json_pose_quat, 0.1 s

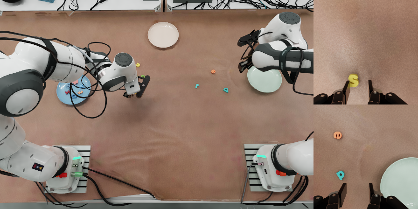R 442 -404 155, 0 1 -100, 41 -91 -1, 44. L 375 195 25, 0 1 -100, -90 43 1, 36. Camera -36 52 1027, 32 1 -95, -1 -100 -1
{"right": {"position": [0.442, -0.404, 0.155], "rotation": [0.003, -0.978, -0.210, -0.001], "gripper": 0.044}, "left": {"position": [0.375, 0.195, 0.025], "rotation": [0.001, -0.536, 0.844, 0.005], "gripper": 0.036}}

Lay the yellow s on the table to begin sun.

{"right": {"position": [0.442, -0.404, 0.154]}, "left": {"position": [0.383, 0.187, 0.015], "rotation": [0.002, -0.535, 0.845, 0.002]}}
